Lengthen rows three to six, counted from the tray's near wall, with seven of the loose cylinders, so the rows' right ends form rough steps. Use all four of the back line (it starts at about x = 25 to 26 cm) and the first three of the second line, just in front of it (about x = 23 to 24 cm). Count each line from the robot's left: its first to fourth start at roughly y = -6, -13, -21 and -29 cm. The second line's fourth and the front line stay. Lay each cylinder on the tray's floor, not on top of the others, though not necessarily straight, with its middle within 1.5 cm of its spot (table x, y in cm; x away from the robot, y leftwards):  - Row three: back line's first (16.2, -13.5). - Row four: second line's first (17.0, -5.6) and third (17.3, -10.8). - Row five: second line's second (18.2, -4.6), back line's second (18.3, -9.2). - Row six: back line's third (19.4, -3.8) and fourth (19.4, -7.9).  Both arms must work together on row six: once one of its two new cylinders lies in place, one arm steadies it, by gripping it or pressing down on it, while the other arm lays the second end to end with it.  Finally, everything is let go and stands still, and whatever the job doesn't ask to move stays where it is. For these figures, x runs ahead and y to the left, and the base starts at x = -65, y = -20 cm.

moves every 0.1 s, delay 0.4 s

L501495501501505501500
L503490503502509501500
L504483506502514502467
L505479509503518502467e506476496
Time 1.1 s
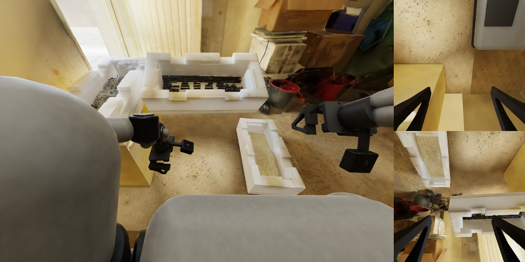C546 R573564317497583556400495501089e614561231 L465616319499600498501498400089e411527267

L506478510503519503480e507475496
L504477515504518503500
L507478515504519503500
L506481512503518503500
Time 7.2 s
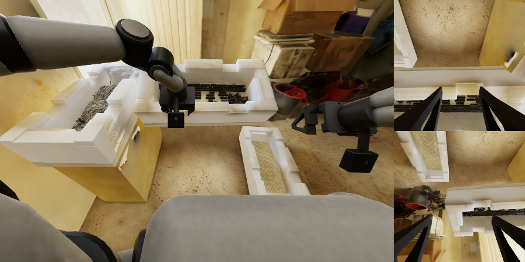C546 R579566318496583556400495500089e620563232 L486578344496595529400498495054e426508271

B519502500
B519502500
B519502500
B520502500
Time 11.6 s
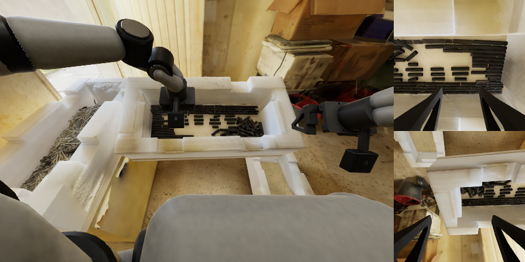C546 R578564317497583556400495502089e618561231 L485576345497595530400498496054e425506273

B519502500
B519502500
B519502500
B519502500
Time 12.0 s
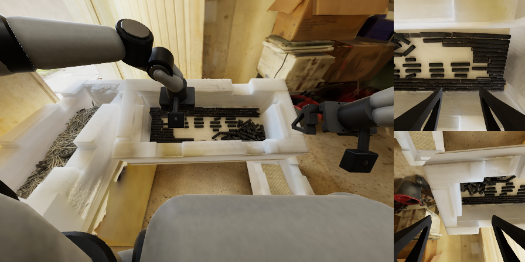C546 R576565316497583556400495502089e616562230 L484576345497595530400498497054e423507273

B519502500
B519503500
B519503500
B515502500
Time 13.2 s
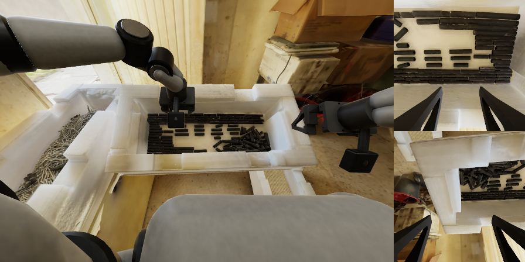C545 R579564316497583556400495502089e619561230 L487576345497595530400498497054e426507273

L499533514
L499531513
L500527509
L500522508
L499520507
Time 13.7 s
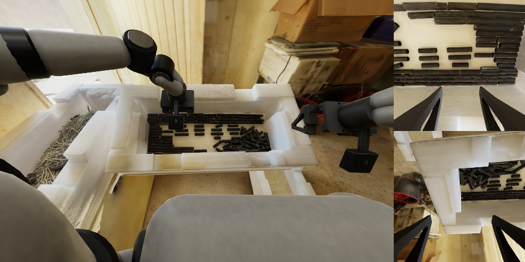C545 R579564316497583556400495502089e619561230 L486582350496595531400497498054e426510276

L499517506
L500514504
L501511503
L500509503
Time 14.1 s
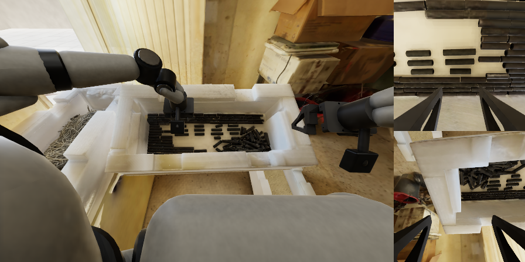C545 R579564316497583556400495502089e619561230 L485591354497595531400497498054e427515281

L500508502
L500507502
L500507502
L500507502
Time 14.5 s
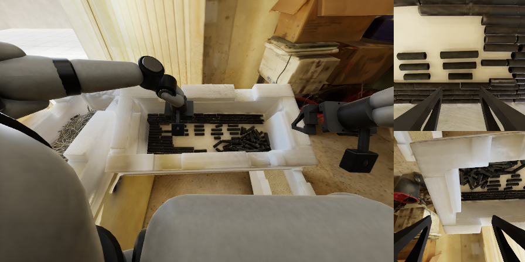C545 R579564316497583556400495502089e619561230 L485595356497595530400497498054e428518284

L500507502
L500505501
L500504500
L500502500
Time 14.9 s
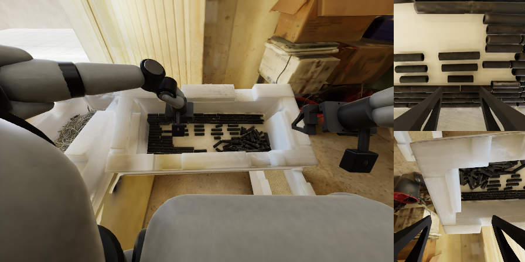C545 R579564316497583556400495502089e619561230 L485598357497595530400497498054e428519285

hold
hold
L500502500
hold
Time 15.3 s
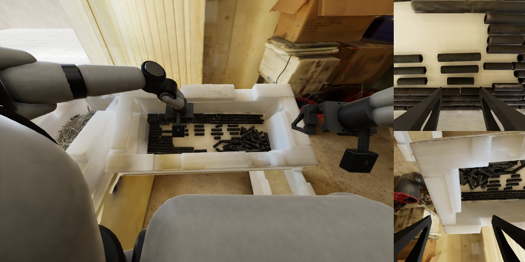C545 R579564316497583556400495502089e619561230 L485599358497595530400497498054e428520285

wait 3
L499506499500500501500
L499510499
L500512500
L500511503
L500506503500500500482
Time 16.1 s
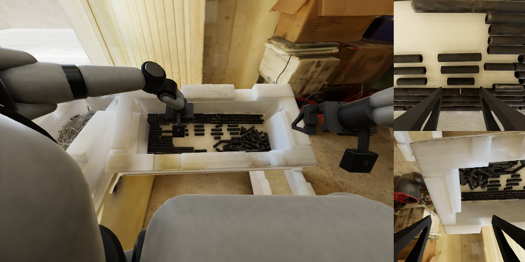C545 R579564316497583556400495502089e619561230 L485599358497595530400497498054e428520285

L501502501499501500482
L501499500500501500491
hold
hold
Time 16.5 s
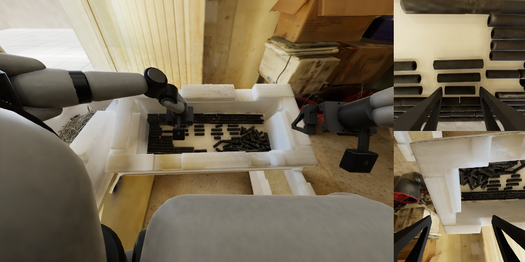C545 R579564316497583556400495502089e619561230 L485603358496595530400496498050e429522286

hold
L501492497
L501485494
L504486489496500500500
L506490487493499501500
L513497481489499501500
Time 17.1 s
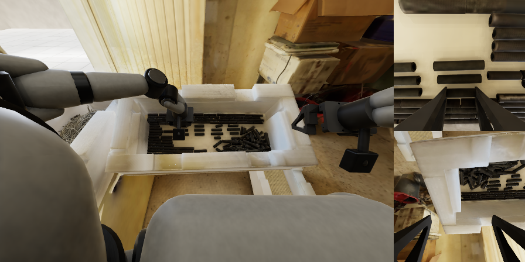C545 R579564316497583556400495502089e619561230 L485604358496595530400497498040e429522287

L520500477486499500500
L524504475484500499500
L523507476484500500500
L522509476484500500500
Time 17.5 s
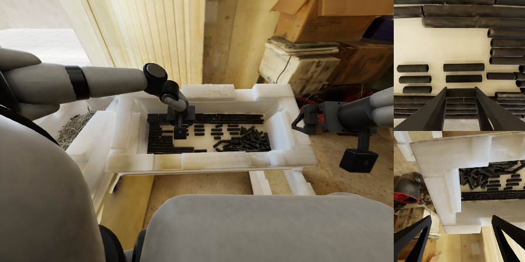C545 R579564316497583556400495502089e619561230 L488601353497597523400498497040e429520286

L521510477485500500500
L514509483490500500500
L510509486492501500500
L509508488492500501500
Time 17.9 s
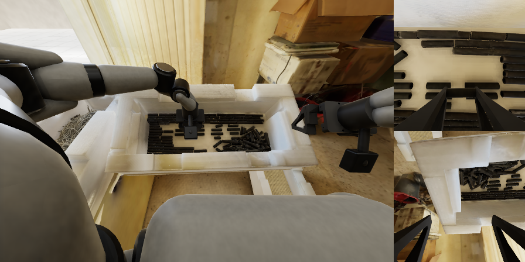C545 R579564316497583556400495502089e619561230 L497602344498600502400498495040e434522291

L509508489492500501500
L508506490493500500500
L505505492494500500500
L503504493496501501500
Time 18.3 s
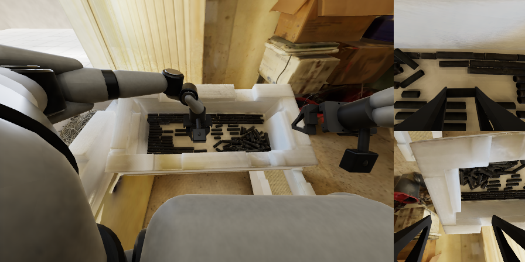C545 R579564316497583556400495502089e619561230 L503605338499599488400499495040e437525295

L501504496
L500504499
L498506500e505498502
L498506500e505497502
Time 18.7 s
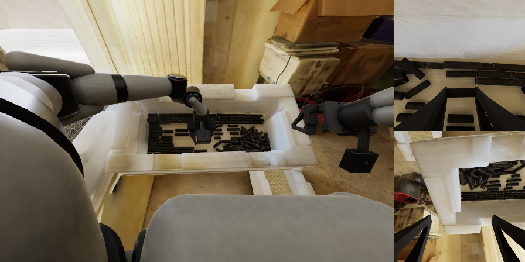C545 R579564316497583556400495502089e619561230 L506607335500598480400499494040e439528297

L500504501
L501499502
hold
hold
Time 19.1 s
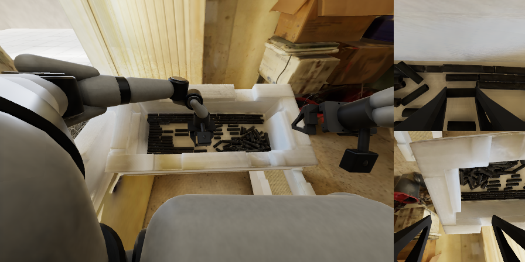C545 R579564316497583556400495502089e619561230 L506610334499598478400497495040e441529298

hold
hold
hold
hold
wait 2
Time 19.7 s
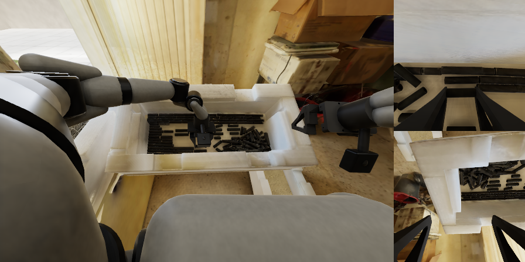C545 R579564316497583556400495502089e619561230 L506611334498597477400497495040e441529298

L500503501499500500500
L500506502498501499500
L499509502
L498511500
L499508499499499500507
L500504499499499500507
L501502499499500500505
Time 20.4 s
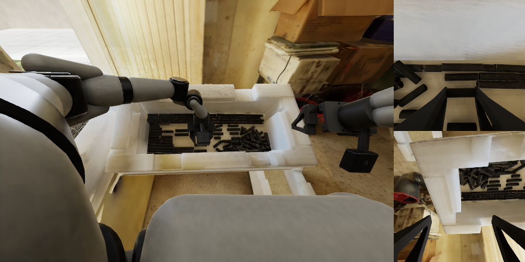C545 R579564316497583556400495502089e619561230 L506611336499597477400498496040e442529299

L500502499
L500502499
L500502499
L500496497
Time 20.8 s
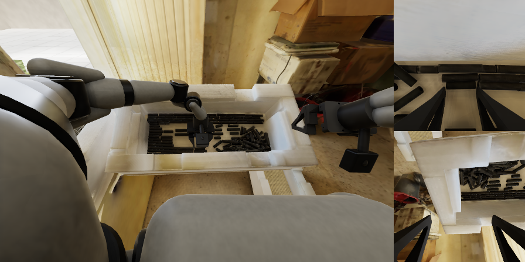C545 R579564316497583556400495502089e619561230 L505613336499597477400498496045e442530299

L501490495
L495483498504500500500
L486478505508499502500
L475480515511498502521
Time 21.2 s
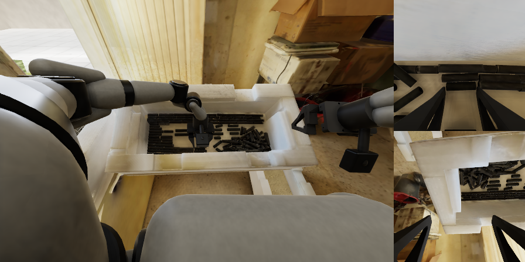C545 R579564316497583556400495502089e619561230 L505613336499597476400498496045e442530299

L472484521513499502521
L471485522513499501512
L483489513508500500500
L485493513506500500500
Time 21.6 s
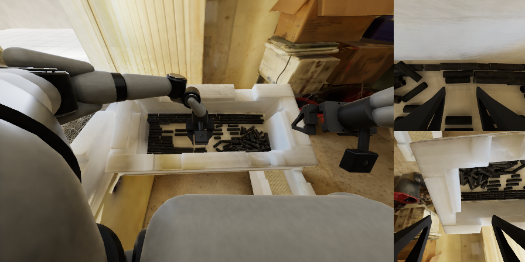C545 R579564316497583556400495502089e619561230 L503606336499598482400499497050e439526296

L485496514507501501500
L485495514507500500500
L486497511506500500500
L491497509505501500500
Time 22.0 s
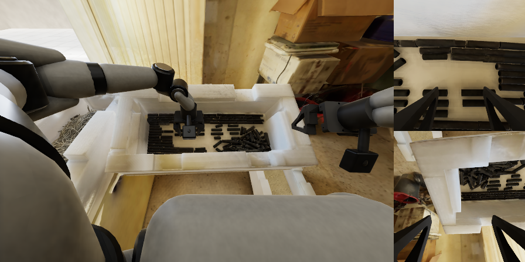C545 R579564316497583556400495502089e619561230 L494602343498600497400498496066e434521291

L493497506503501500500
L494498505503500500500
L495498504
L498501502
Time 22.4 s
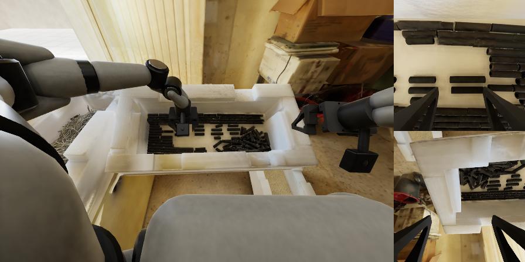C545 R579564316497583556400495502089e619561230 L488601349497600506400497496066e433520289

L500503502
L500504503
L500505503
L500506504
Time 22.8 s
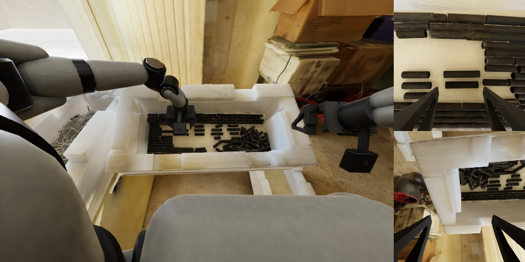C545 R579564316497583556400495502089e619561230 L486600351497600509400497496066e432520289

L501504502
hold
hold
hold
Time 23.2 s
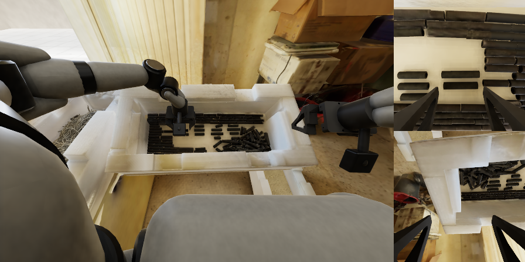C545 R579564316497583556400495502089e619561230 L486602352497600509400497496066e432520289

hold
L500502502
L500505503
L500509504
L500511504
L501507502500500500485
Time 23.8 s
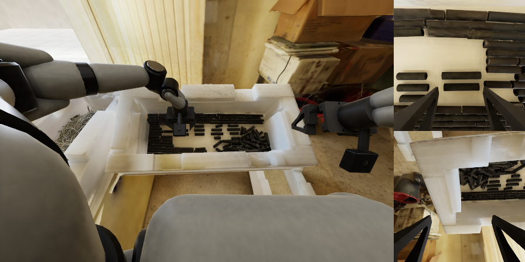C545 R579564316497583556400495502089e619561230 L486602352497600509400497496066e432521290

L501502501500500500485
L500500500500500500491
hold
hold
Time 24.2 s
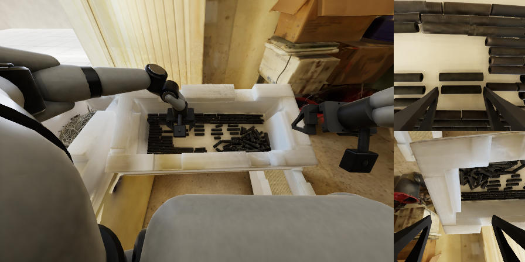C545 R579564316497583556400495502089e619561230 L486605353497600509400497496062e433523291

hold
L500493497
L501486494
L501486488497500500500
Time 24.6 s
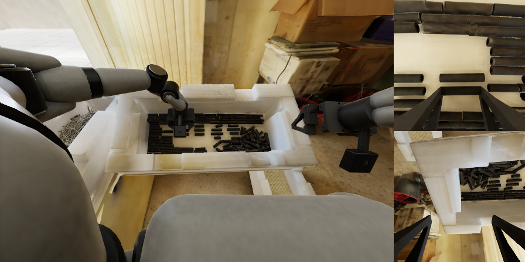C545 R579564316497583556400495502089e619561230 L486606353497600509400497496053e433523291

L499488486495500501500
L498498476491501501500
L499504470489502501500
L499505476492502501500
L499506483494501501500
L499507484493501501500
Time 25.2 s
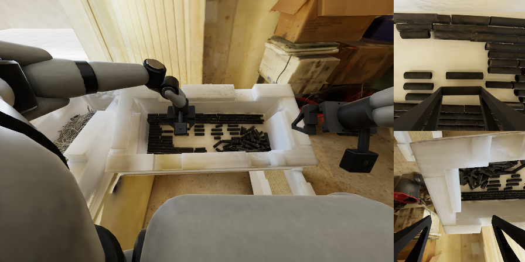C545 R579564316497583556400495502089e619561230 L487601349499600505400499496053e432520289

L499509483493502502500
L498507487495501502500
L500507488495501501500
L499505491496501500500
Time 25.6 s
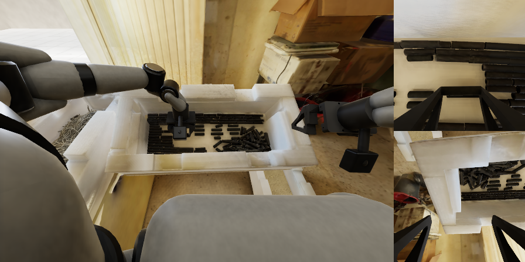C545 R579564316497583556400495502089e619561230 L487603342499600495400498497053e432520289

L499506495
L498507497
L499507499
L499506499
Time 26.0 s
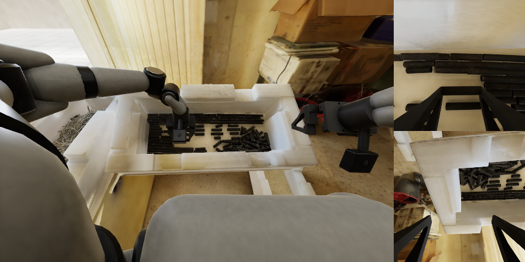C545 R579564316497583556400495502089e619561230 L487605338498599489400497498053e432521289

L499507500
L499504499
L500503498
hold
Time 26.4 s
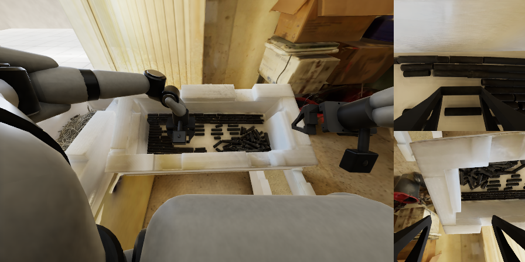C545 R579564316497583556400495502089e619561230 L487607337498599487400497498053e432522290

hold
hold
hold
L500505499
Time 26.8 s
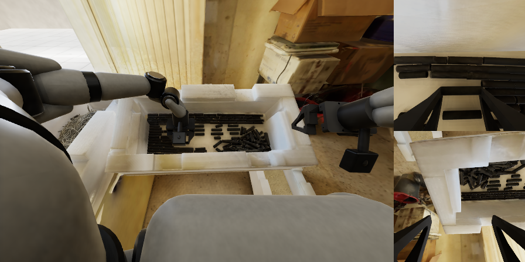C545 R579564316497583556400495502089e619561230 L486608338497599487400497498053e433523290

L499509500
L498511500
L497510501
L498506501500501500507
L499502500500501500507
L501500500500500500506
hold
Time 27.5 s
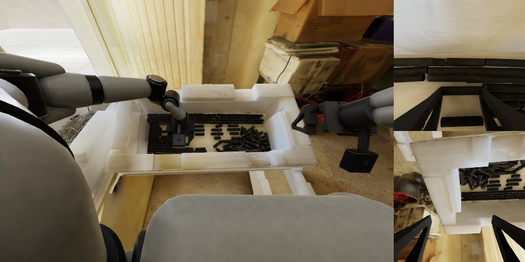C545 R579564316497583556400495502089e619561230 L486611338497599487400497498053e433524291

hold
hold
hold
L500495498
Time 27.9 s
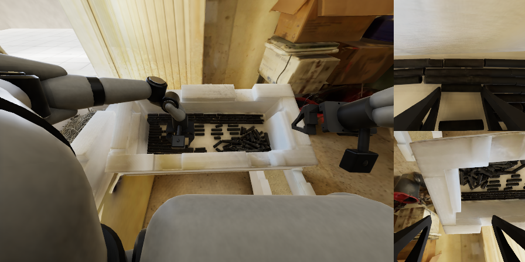C545 R579564316497583556400495502089e619561230 L486612338497599487400496499059e433525291

L500489495
L508485497501500500500
L512483502503500501500
L523485507505500501500
L531487510506501501500
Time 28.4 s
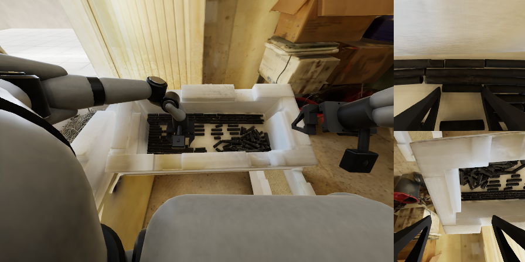C545 R579564316497583556400495502089e619561230 L486612337497599486400497500060e433525291

L530489509505502501500
L529490511505501501500
L531490515506500501500
L529491513505501500500
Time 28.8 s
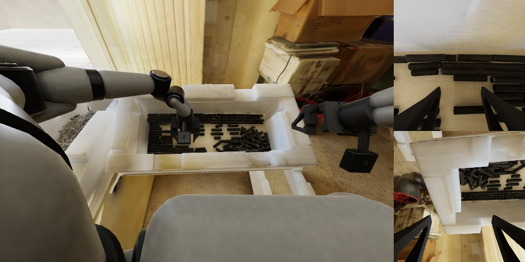C545 R579564316497583556400495502089e619561230 L492606338497600491400497499060e434522291

L529493514505501501500
L528495517506500502500
L527495516505500501500
L525496513504500500500
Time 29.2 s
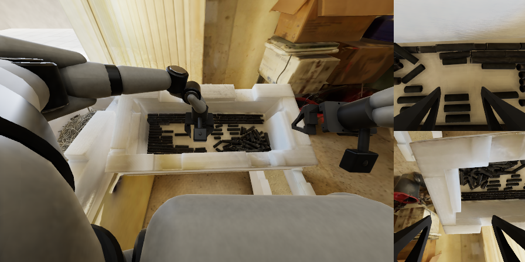C545 R579564316497583556400495502089e619561230 L505603342497600497400497501060e440523296

L518498513504499501500
L515499511504500501500
L513499508503500501500
L510500507
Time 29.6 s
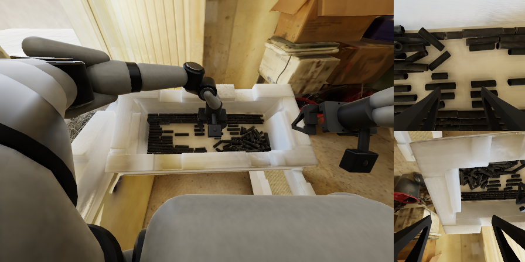C545 R579564316497583556400495502089e619561230 L516601347497600503400497501060e447524301

L507500506502499501500
L505500506
L502501504
L499504504
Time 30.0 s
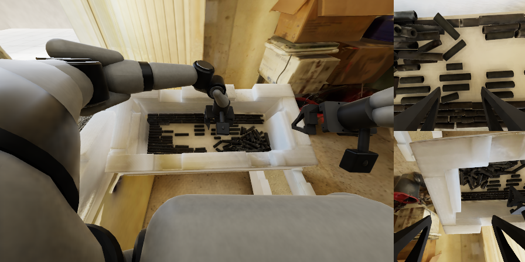C545 R579564316497583556400495502089e619561230 L523601351497600508400496502060e451525303

L498505504
L498505504
L500505504
L499503503
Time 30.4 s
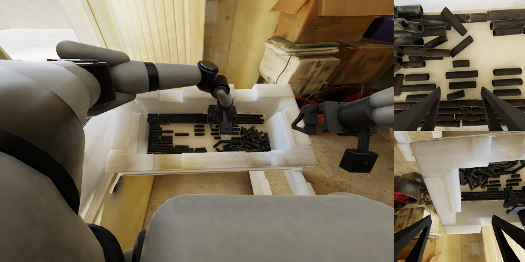C545 R579564316497583556400495502089e619561230 L525601352496600509400496502060e453526304

hold
hold
hold
hold
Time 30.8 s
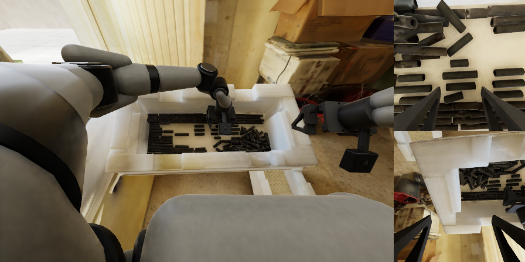C545 R579564316497583556400495502089e619561230 L524603353495599509400495501060e454527305

L500502501501499499500
L500505502501498499500
L501508502
L500511503
L499508503500499499481
L501504500499500499481
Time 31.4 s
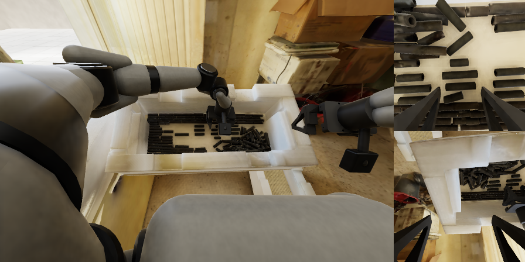C545 R579564316497583556400495502089e619561230 L524603354495599510400495500060e454528305

L501501499500500500490
hold
hold
hold
